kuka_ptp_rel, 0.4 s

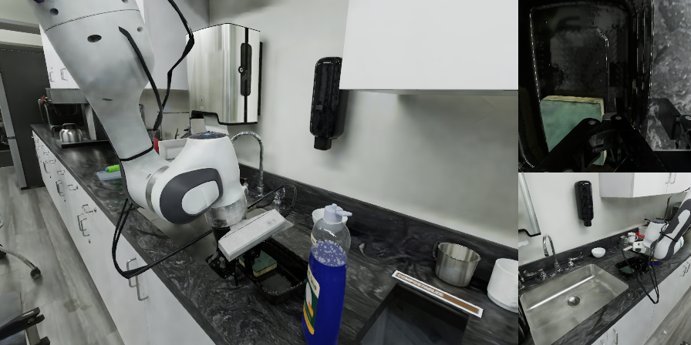R joints -15 28 5 -132 -15 173 -79, 571 -85 32, 23 -3 -97, -96 14 -23, 37. Camera 231 -472 437, 68 68 -28, 72 -70 3

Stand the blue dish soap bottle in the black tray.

PTP_REL {A1 0.24, A2 0.07, A3 -0.19, A4 0.12, A5 0.01, A6 0.01, A7 0.07}
GRIP(38.2)
